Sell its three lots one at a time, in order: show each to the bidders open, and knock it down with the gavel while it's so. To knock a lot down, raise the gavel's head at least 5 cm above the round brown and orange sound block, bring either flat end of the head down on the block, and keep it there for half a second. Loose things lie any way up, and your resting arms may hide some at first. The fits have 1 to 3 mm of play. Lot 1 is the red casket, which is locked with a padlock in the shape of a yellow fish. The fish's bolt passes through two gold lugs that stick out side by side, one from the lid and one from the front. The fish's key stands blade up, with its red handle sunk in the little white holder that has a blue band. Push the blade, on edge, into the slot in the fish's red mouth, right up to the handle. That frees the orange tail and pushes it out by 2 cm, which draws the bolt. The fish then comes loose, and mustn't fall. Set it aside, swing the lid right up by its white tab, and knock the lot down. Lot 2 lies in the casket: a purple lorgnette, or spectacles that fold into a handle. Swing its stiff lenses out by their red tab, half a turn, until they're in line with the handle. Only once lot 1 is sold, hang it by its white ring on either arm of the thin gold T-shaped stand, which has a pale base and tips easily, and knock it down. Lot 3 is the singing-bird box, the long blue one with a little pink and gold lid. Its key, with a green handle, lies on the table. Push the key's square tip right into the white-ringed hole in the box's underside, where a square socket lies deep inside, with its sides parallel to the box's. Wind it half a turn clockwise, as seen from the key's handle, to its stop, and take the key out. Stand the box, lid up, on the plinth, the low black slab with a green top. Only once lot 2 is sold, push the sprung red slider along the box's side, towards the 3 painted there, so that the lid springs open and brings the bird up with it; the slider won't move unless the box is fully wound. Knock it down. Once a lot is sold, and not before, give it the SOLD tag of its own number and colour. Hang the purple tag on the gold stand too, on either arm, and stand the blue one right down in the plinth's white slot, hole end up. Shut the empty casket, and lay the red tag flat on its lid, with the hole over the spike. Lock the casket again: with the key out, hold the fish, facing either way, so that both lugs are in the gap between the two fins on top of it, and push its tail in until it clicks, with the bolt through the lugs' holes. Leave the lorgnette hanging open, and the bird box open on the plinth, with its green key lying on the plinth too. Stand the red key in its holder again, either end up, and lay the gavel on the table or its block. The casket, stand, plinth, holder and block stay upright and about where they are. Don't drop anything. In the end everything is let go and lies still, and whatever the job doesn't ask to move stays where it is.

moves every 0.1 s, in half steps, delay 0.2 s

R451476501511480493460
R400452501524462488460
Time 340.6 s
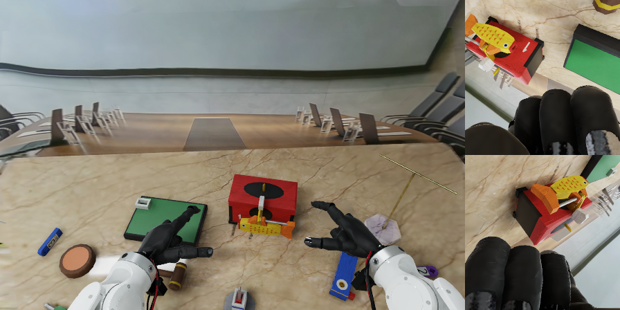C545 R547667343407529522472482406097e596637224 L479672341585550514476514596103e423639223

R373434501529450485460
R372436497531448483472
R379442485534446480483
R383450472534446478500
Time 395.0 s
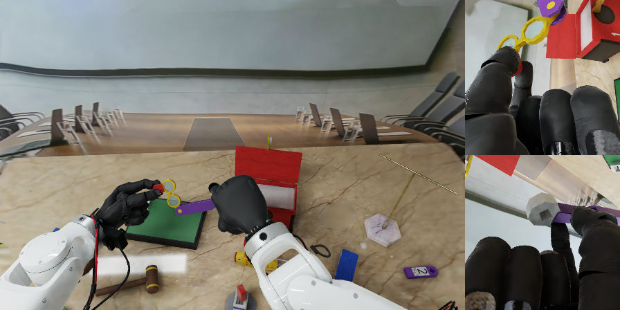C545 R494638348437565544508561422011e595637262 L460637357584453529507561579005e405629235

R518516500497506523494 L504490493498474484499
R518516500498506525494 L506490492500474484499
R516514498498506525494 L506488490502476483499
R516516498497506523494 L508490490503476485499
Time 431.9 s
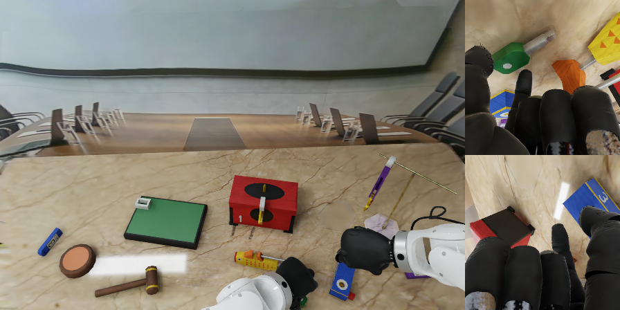C545 R573686342507599515589500455025e629599256 L538694322521597485552502585038e442645253

L459384481506460509500
L441398485506460507500
L408446501503468505500
L389482516503478503500
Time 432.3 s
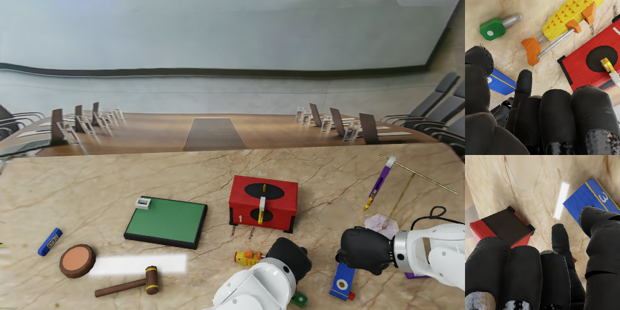C545 R573686342507599515589500455025e629599256 L525670321516599495524501597038e437644249

L368508525501480506500
L371510526501482504500
L369510527501482506500
L367510527501480506500
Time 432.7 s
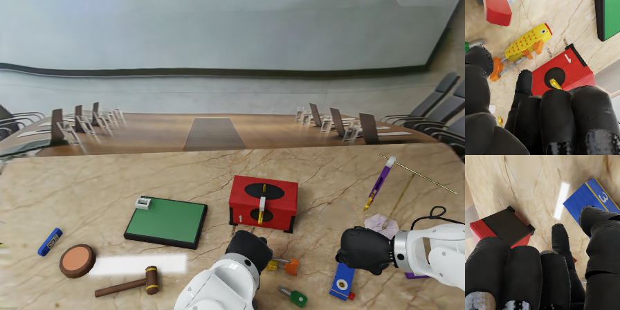C545 R573686342507599515589500455025e629599256 L501671325513599498512501599038e425641244

L369514520501480506500
L370520514501482506500
L405546471501488506500
L437568433501490506500
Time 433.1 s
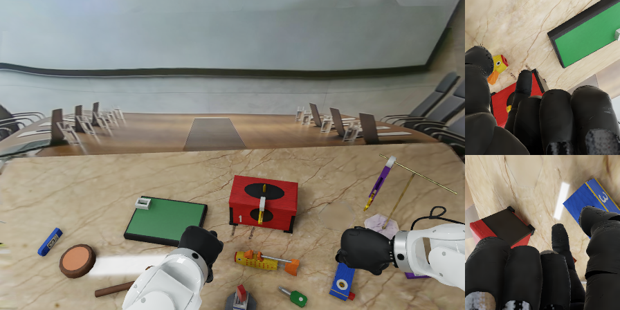C545 R573686342507599515589500455025e629599256 L477674328510599501500499600038e413635235

L476584397
L494586388
L502554428
L499524469
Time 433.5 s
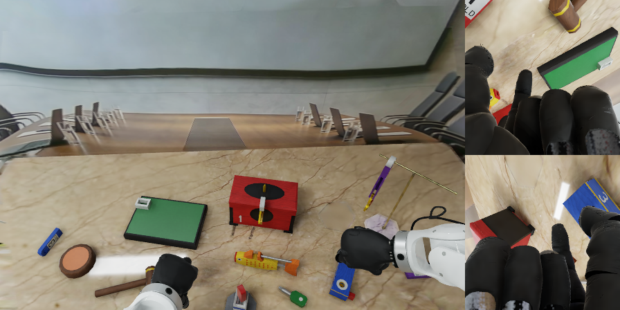C545 R573686342507599515589500455025e629599256 L472687314509600503496498600038e407630225

hold
hold
L500520500
L502538500
L501534498
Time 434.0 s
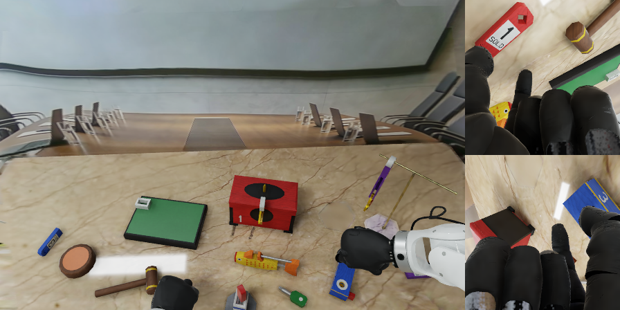C545 R573686342507599515589500455025e629599256 L472692311509600501497499600038e407629221

L502528500500498498500
L504526501
L503528497
L503520497
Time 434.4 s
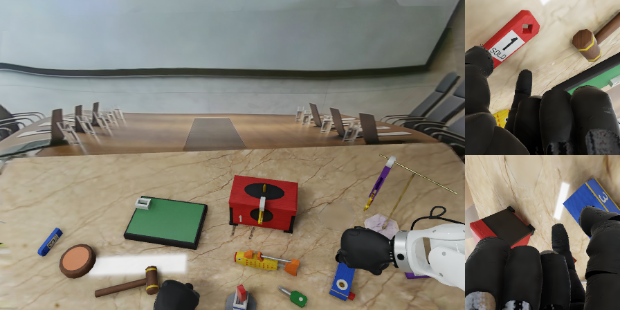C545 R573686342507599515589500455025e629599256 L472698310509600501496499600038e409630221

L502516500
L504514501
L504514501
L504514499
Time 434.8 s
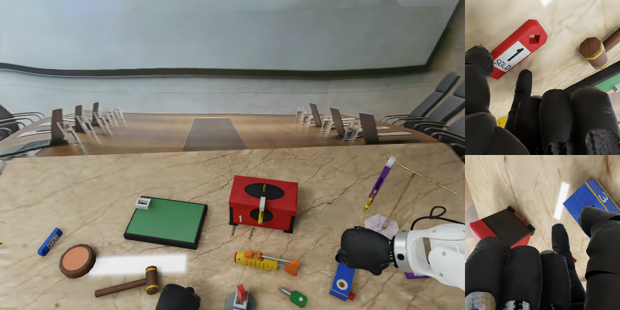C545 R573686342507599515589500455025e629599256 L472701310509600501496499600038e410631221

L504514499
L502508500
hold
hold
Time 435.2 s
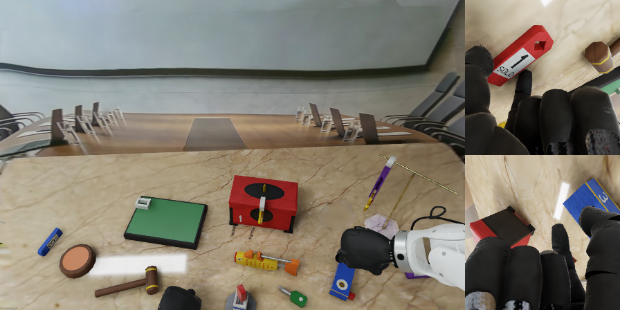C545 R573686342507599515589500455025e629599256 L472703310509600501496499600038e411632221

hold
R500500500500500500533 L502500501500498500460
R500500500500500500533 L502500501500498500460
R500500500500500500517 L501502498500500500482
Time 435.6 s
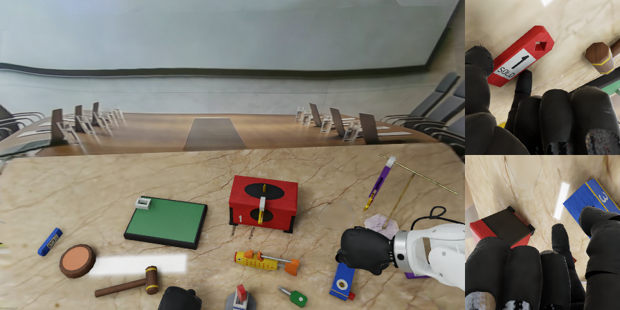C545 R573686342507599515589500455049e629599256 L473703311509600501495499600022e411632221

L500502498500500500482
L500502498500500500482
hold
hold
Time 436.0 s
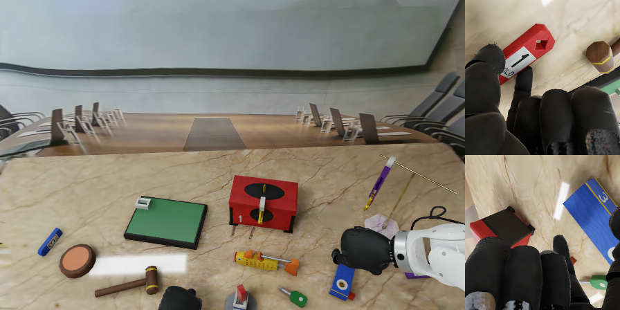C545 R573686343507599515589500455058e628601257 L472702310509600500495500600022e411632222

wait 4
R501522504 L503452505
R502542510 L509404510
R504550509 L536388549504506499490
R504546509 L557402575504508499490
R504540507 L568408591506508499490
R504536507 L570410590505508497490
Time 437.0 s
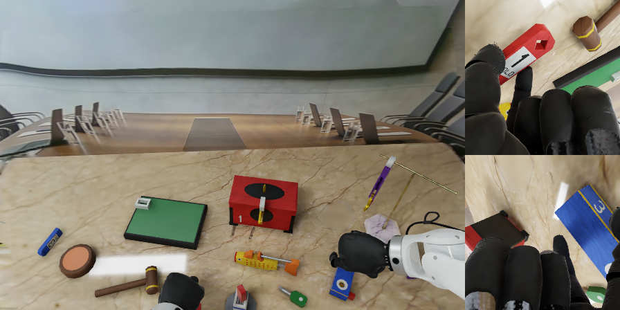C545 R573694344507599514589500455058e626605258 L477687316508600498497502600022e413634227

R503520505 L570412590505506497490
R503506503 L568414589505506497490
R501498504 L572420590505508497490
R501498504 L573426594503508497490
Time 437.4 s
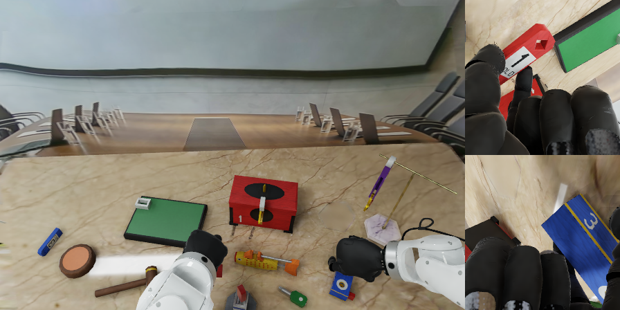C545 R574699344507599514589500455058e624608259 L490672332508600499502501600022e424640244

R501498504 L578440597504508499490
R501498504 L579452601504508499490
L580474598501510498490
L581484602501510498490
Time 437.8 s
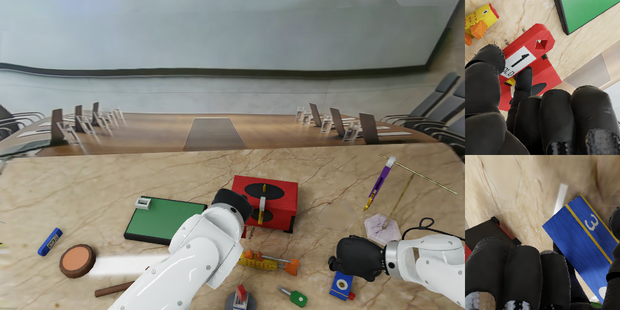C545 R574699345507599514589500455058e624608259 L507662353509600499509500600022e440639265

L581494600502508500490
L581498600502508500490
L582500598502508500490
L580500598502508500490
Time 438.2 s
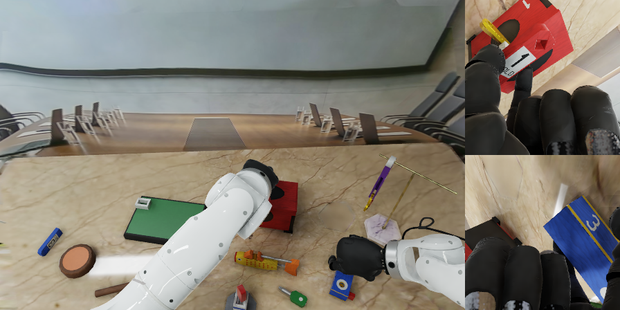C545 R574699345507599515589500455058e624608259 L520663370509600499514500599022e453634278

L551496560500506500490
L520490522
L503492505
L502492501
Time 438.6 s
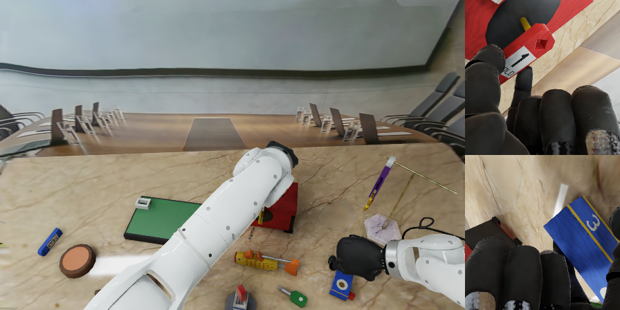C545 R574699345507599515589500455058e624608259 L530664382508600498517500598022e464625287

L502492501
L502492501
L502494501
L502496501
hold
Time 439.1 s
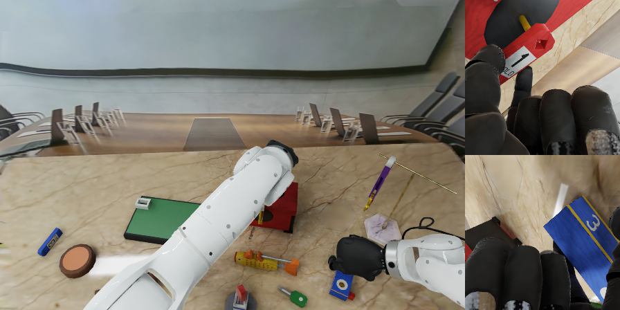C545 R574699345507599515589500455058e624608259 L530663382509600498518500598022e464625288

hold
hold
R500500500502500500460 L504510501500498498490
R500500500502500500460 L508520500498496499490
R500502498500500500465 L504532499
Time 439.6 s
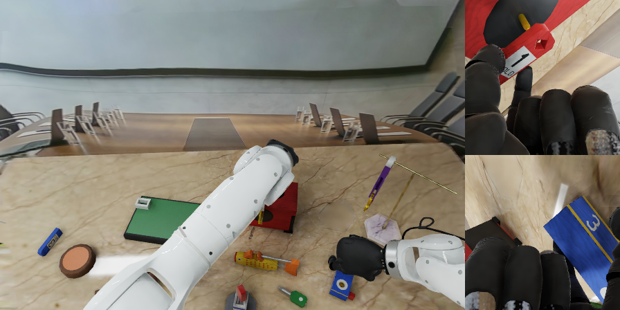C545 R574699345507599515589500455037e624608259 L531663382510600499517500599022e465625288

R499502496500500500467 L502536500
R500502498500500500467 L498538499
R500502498500500500467 L497538497
R501478498 L497532497
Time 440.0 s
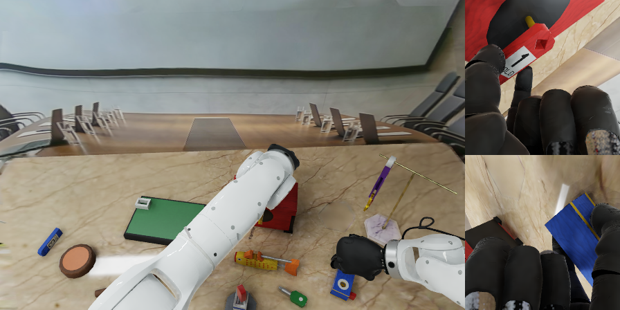C545 R574699345507598516589500455037e625607259 L532669383510599498516500599022e466625287

R501458498 L497524497
R500450502 L500516498
R497468505 L500510498
R497474505 L500508498
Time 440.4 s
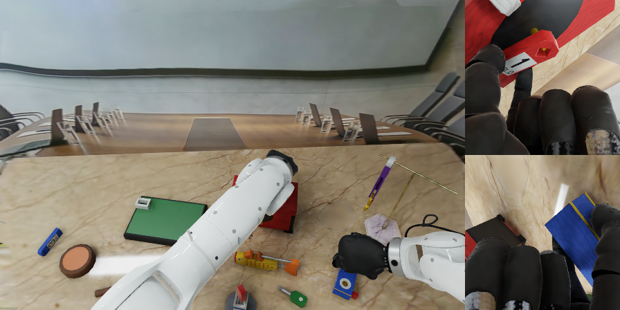C545 R574693344508599515589500455037e626605258 L531672383510599498516501599022e466626287

R499472504 L500508498
R502468508 L500508498
R500474508 L500508498e493496506
R500476508 L500508498e493494506
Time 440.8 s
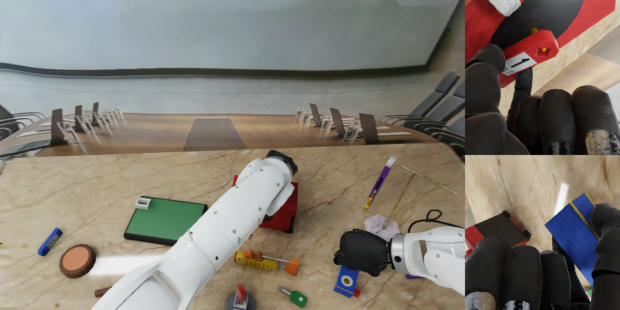C545 R574689344508599515589500455037e627602257 L531672383510599498516501599022e466625287

R499478506 L500508498
R500476508 L500508498
R500476508 L499508496
R500482508 L499508496
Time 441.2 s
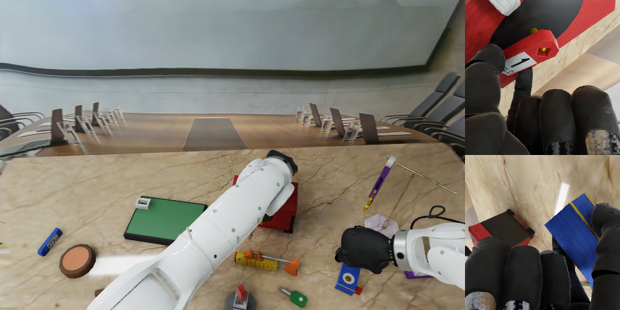C545 R574686344508599515589500455037e628600257 L531672383510599498516500599022e466625288

R500488508 L499508496
R499492506 L500508498
R499492506 L500508498
R499492506 L499508496
